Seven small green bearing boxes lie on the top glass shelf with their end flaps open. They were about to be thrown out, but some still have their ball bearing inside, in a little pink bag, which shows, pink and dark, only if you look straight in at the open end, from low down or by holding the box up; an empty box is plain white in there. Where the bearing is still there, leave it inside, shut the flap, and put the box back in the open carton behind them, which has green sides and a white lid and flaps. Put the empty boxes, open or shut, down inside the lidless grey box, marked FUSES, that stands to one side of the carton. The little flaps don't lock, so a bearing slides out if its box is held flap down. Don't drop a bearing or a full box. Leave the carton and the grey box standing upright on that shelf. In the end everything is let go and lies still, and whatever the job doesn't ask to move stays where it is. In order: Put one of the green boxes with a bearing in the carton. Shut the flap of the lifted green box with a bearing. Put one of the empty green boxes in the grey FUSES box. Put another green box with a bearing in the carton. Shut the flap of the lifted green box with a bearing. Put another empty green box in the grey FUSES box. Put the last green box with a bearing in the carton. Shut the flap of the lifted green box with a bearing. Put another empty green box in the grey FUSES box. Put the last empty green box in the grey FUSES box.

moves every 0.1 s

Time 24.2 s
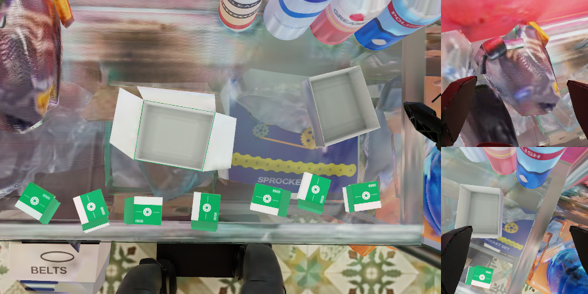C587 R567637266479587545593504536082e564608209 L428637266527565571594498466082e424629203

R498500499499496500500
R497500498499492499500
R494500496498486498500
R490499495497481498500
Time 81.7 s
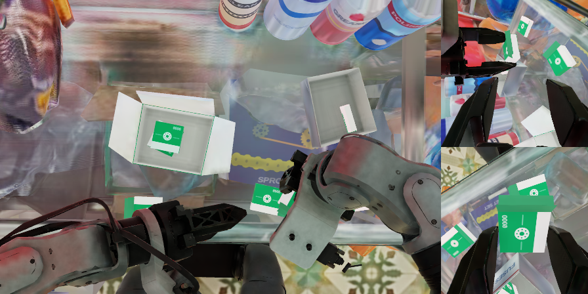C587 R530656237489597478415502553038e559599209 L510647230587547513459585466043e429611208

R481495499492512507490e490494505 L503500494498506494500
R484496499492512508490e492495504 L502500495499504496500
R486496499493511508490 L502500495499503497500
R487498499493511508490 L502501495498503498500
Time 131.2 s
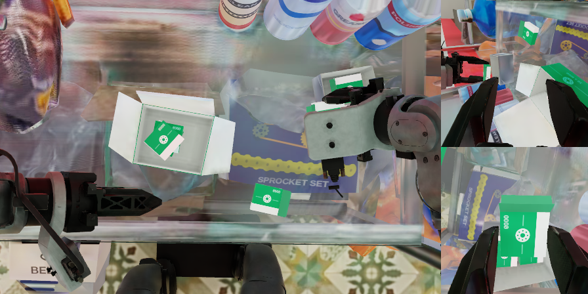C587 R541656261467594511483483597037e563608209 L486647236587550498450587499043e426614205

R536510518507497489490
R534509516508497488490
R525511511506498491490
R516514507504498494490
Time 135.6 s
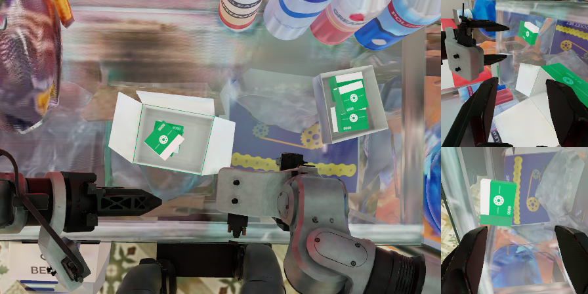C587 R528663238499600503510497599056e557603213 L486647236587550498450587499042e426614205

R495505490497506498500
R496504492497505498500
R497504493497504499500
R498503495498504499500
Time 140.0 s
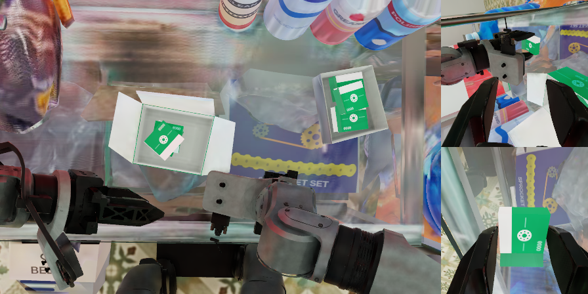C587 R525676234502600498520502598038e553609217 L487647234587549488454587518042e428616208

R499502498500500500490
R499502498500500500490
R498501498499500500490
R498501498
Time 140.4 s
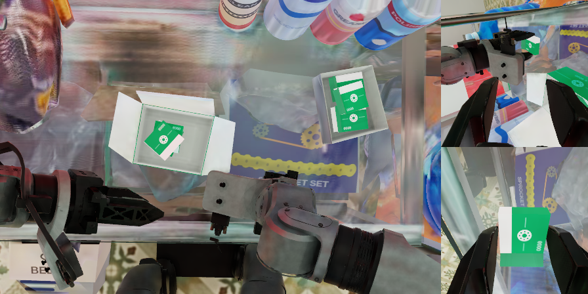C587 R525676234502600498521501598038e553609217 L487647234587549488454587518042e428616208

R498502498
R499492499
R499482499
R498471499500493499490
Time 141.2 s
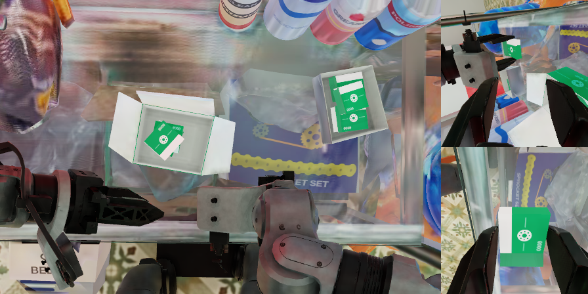C587 R524664234505600498499502600038e551599215 L486647234587549488454587518042e428616208

R495497500500476495490
R493497500501475495490
R491497500501475496490 Le500494499
R490497499501475496490 Le500494499
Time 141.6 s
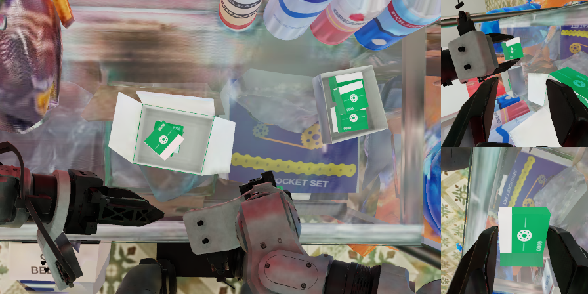C587 R521662234510599501471502596038e549596214 L487646234587548488454587518042e428615208

R490496499501475496490 L499502499
R490496499502475495490 L499503499
R489496499502475495490
R489497499503476496490
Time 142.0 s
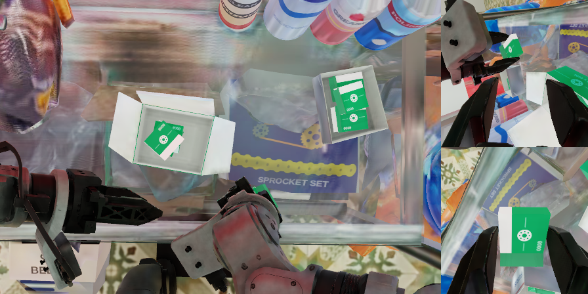C587 R517660233513599506445502583038e546593214 L486647234587548489454587518042e428614208

R489496499503476496490
R490496499503475496490
R489496499503475496490
R490496499503475496490
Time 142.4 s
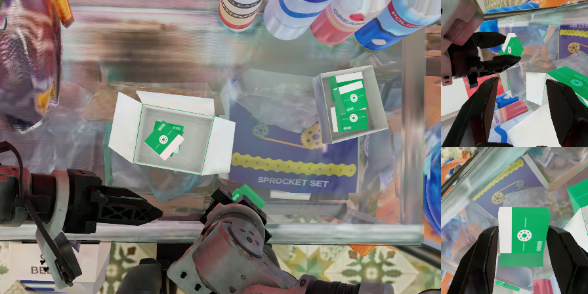C587 R513658233513598514424502564038e545591213 L486647234587549488454587518042e428614208

R489496499503475497490
R490496499503475497490
R490496499504475497490
R490496499504476497490
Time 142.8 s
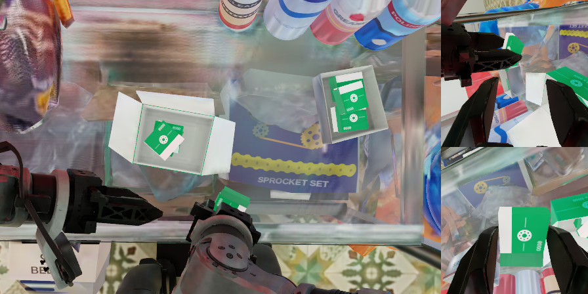C587 R509656233511597521408502540038e544590212 L486647234587549488454587518042e428614208

R491496499504476498490 Le501494499
R491497500504476498490 Le501494499
R491497500504475498490
R491498500504475499490 L499503499
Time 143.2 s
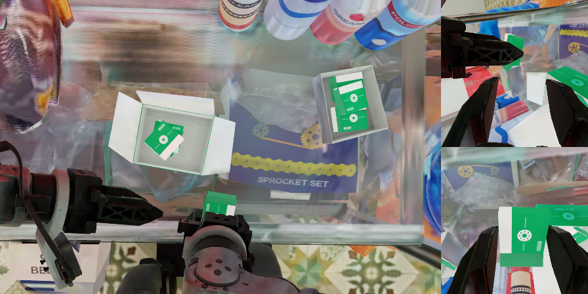C587 R505655232506596527401503512038e545589211 L486647234587549488454587518042e428613208

R491498500505475500490
R492500500505476500490
R492501499505476499490
R493501500504476500490
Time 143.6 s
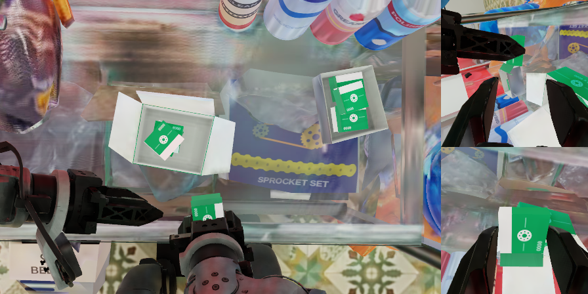C587 R502654232496594533401502484038e547589211 L486647234587549488454587518042e428613208

R494501499504476500490e508506501
R495502500504476500490
R493501500504475501490
R493500500504475502490
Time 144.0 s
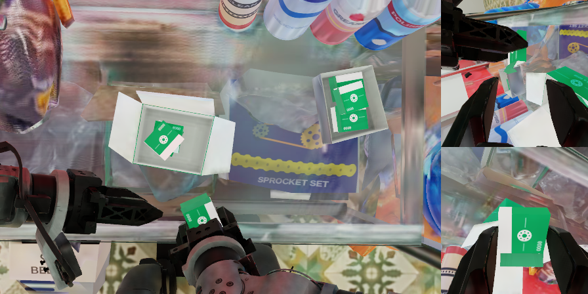C587 R500654231485593534410501456038e549591211 L486647234587549488454587518042e428613208

R494500500504476502490
R495501500504476502490
R495501500504476502490
R496501500504476502490
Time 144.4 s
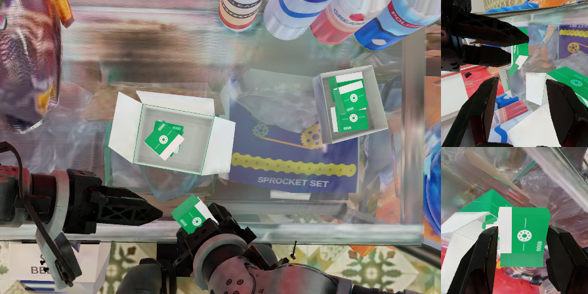C587 R498654231472591531426500433038e552592210 L486647234586549488453587518042e428613208

R496500500504476502490
R497500500503476502490 Le501494499
R497500501503476502490 Le501494499
R498500501503478502490
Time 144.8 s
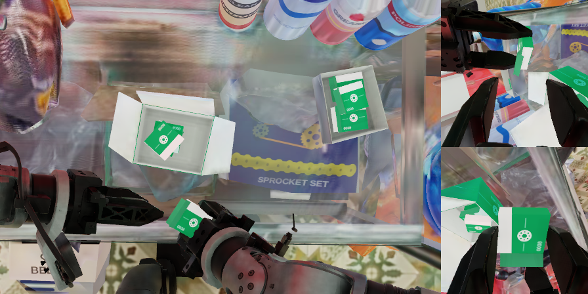C587 R496654230460589524448500414038e555594210 L486646234587548488454587518042e428611208

R499500501503480503490 L499503500
R499500501502485502490
R499500502502490501490
R499500502502495500490
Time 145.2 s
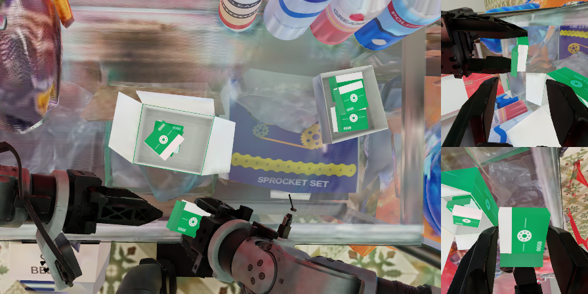C587 R496654230455587518463500407038e556595209 L486647234587548488454587517042e428611208

hold
hold
hold
hold
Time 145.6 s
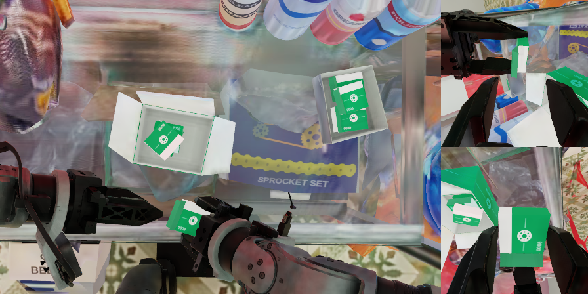C587 R496654230455587519464501407038e556595209 L486647234587549488454587517042e428611208

hold
hold
R504499503499504499490
R509498506499507498490
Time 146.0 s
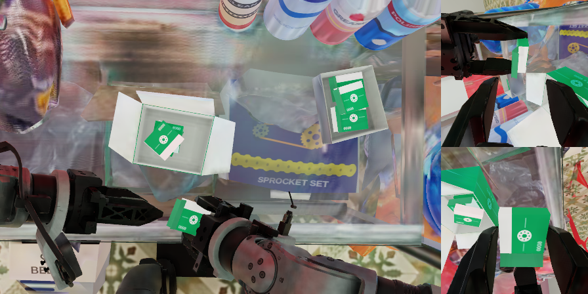C587 R496654231455587519463501407038e557595209 L486647234587549488453587517042e428611208

R521495513498514497490
R530494518497518496490
R525495514496515497490
R526497514496513497490
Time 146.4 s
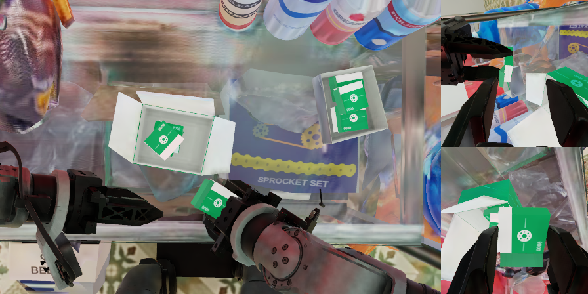C587 R504652237462589525447502415038e559594207 L486647234587549488454587518042e428611208

R530497517497513497490
R536496522497514497490
R527497516498510497490
R527498517498510497490
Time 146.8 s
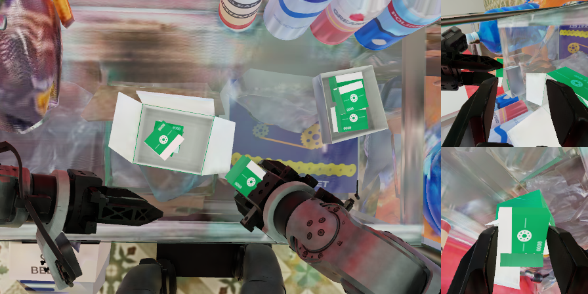C587 R514651243469591527436501423038e561594205 L486647234587549488454587518042e428611208

R530500519498511497490
R537500524498513497490
R529501517498510498490
R529503517498510498490
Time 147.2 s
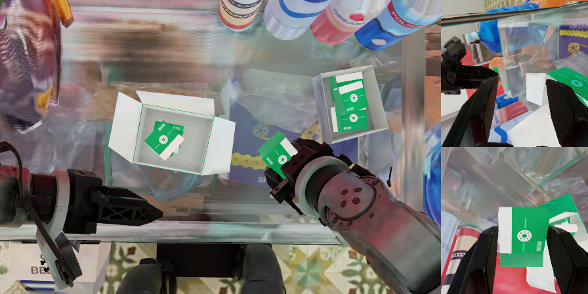C587 R524651250475593528427501432038e561595205 L486647234587549488454587518042e428611208

R532505519498511497490
R537507523498513497490
R528505517498510497490
R528505517498510498490
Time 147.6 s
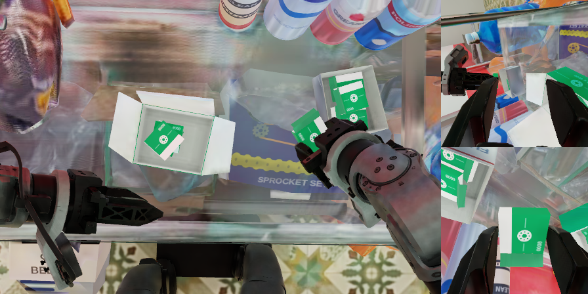C587 R534653257480594528419501442038e560596207 L486647234587549488454587518042e428611208

R531507519497511497490
R537509522497513497490
R529506517498510497490
R529505517498513498490
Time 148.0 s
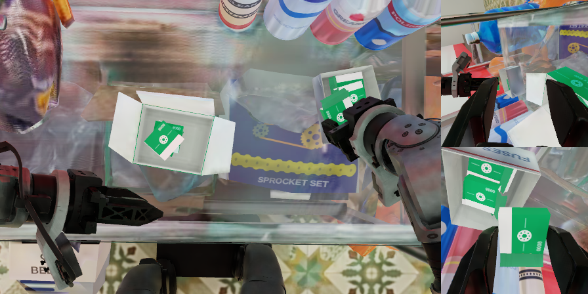C587 R544656263486595527412500452038e557599211 L486647234587549488454587518042e428611208

R533506519497516497490
R531505517498515497490
R527502513498513497490
R524503510498513497490
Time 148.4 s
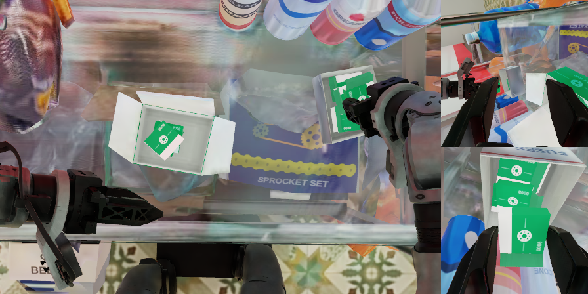C587 R551658268490596525406500465038e552602215 L486647234587549488454587518042e428611208

R518505506499510497490
R514505502500506497490
R508507499500502498490
R503509499
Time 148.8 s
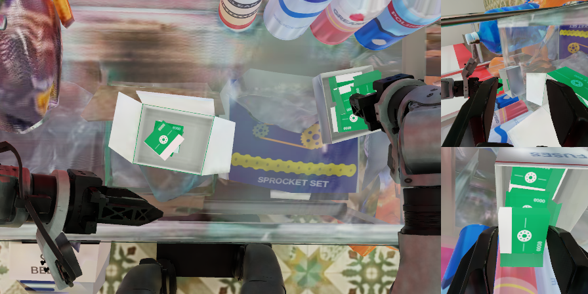C587 R554662269494597523404501471038e550605218 L486647234587549488454587518042e428611208

R500508499
R501506499
R501503500
R502501500
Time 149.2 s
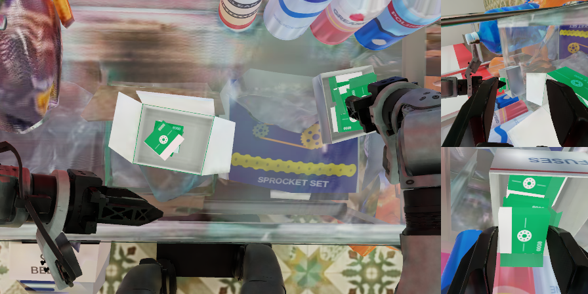C587 R554664269494597524404501471038e551606217 L486647234587549488454587518042e428611208

R502501500
R502501499
R502500499
R502500499
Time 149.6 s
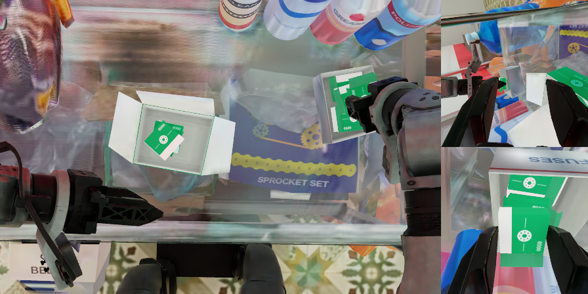C587 R554664269494597524404502471038e551606217 L486647234587549488454587518042e428611208

R502500499500501500514
R502500499500501499505
R502500499
R502500499
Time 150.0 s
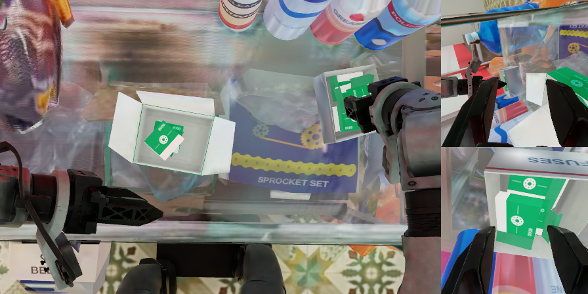C587 R554664269495597525404502471043e551606217 L486647234587549488454587518042e428611208

R502500499
R502500499
R502500499
R503500499
R502500499
R502496499
R502492500
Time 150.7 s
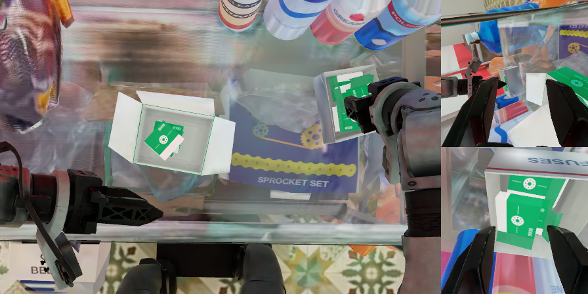C587 R554664269494597524404502471043e551606217 L486647234587549488454587518042e428611208

R502486500
R503481502
R511480497
R518482494
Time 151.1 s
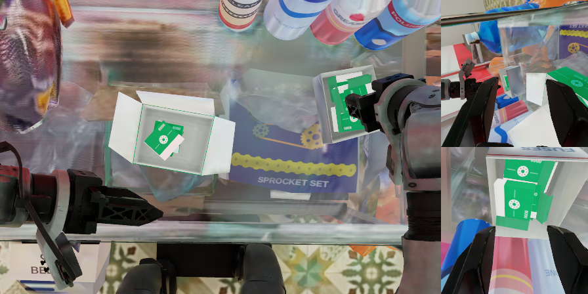C587 R554658269493597525404500472043e551603216 L486647234587549488454587518042e428611208

R528483487
R534484483
R531487483
R527491485
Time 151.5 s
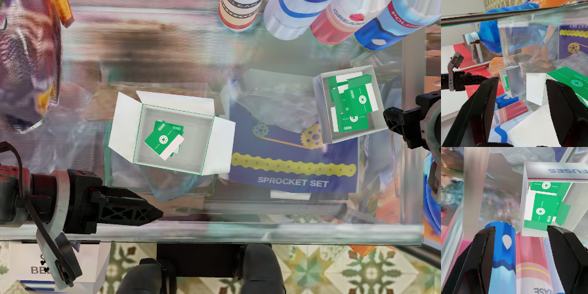C587 R564653264494597525404501473043e556599212 L486647234587549488454587518042e428611208

R525493486
R524494488
R519496491
R516497493
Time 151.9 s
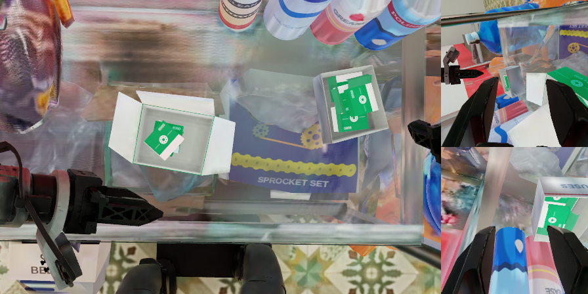C587 R570651260494597525404501472043e560598208 L486647234587549488454587518042e428611208

R514498493
R513498494
R511499494e500495497
R511498495e500495497
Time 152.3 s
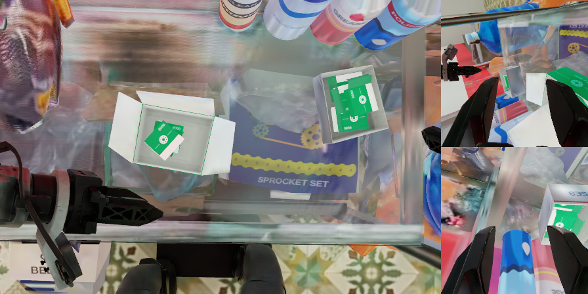C587 R574650258495597525404502472043e561598207 L486647234587549488454587518042e428611208

R507500496
R507501496
R509500495
R508500496
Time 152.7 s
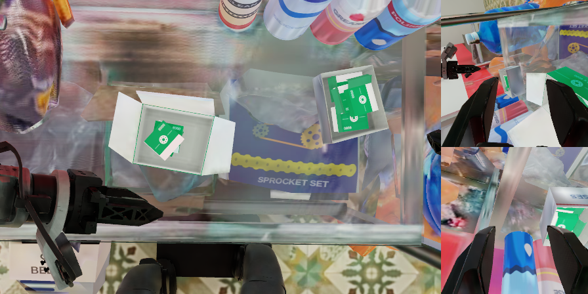C587 R575650257494597525404501472043e561597206 L486647234587549488454587518042e428611208

R505500497
R504500498
R504500499
R504499499
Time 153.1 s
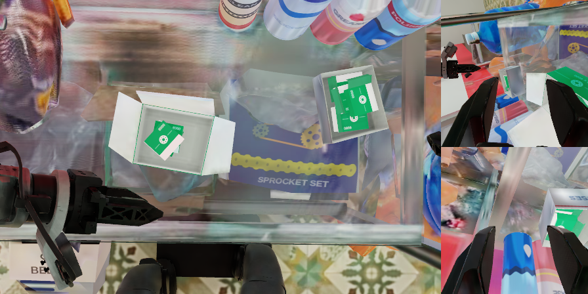C587 R575650257494597525404501472043e562597206 L486647234587549488454587518042e428611208

R505499499
R505499499
R505499499
R505499499
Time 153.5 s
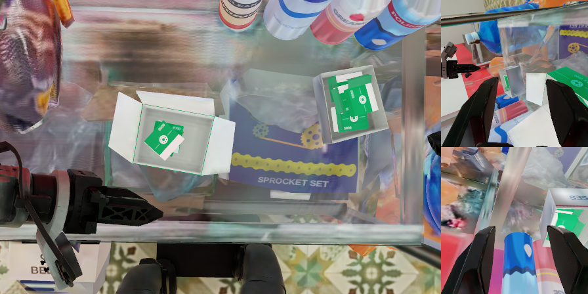C587 R575650257494597525404501472043e562597206 L486647234587549488454587518042e428611208

R504500499
R505500499
R504500499
R504499499
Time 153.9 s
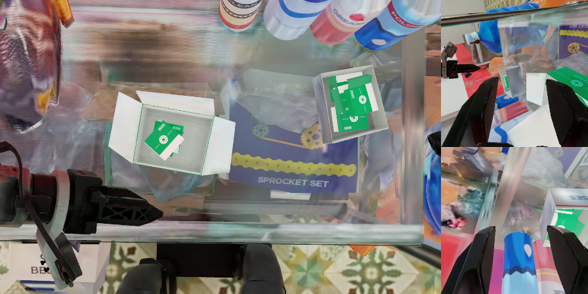C587 R575650257494597525404501472043e562597206 L486647234587549488454587518042e428611208

R504500499
R504500499
R505500499
R504500499
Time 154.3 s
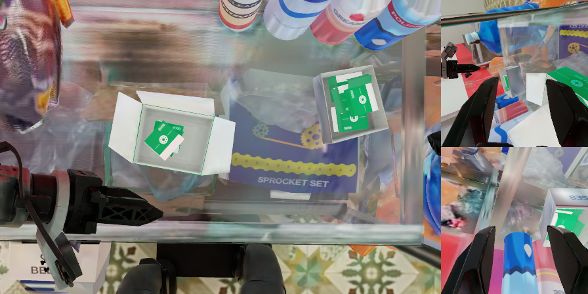C587 R575650257494597525404501472043e562597206 L486647234587549488454587518042e428611208

R504500499
R504500499
R504499499
R504499499
R504500499
R505500499
R504499499
R504500499
R504500499
R504499499
R504500499
R504500499
R504499499
R504499499
R504500499
R504500499
R504499499
R504500499
done
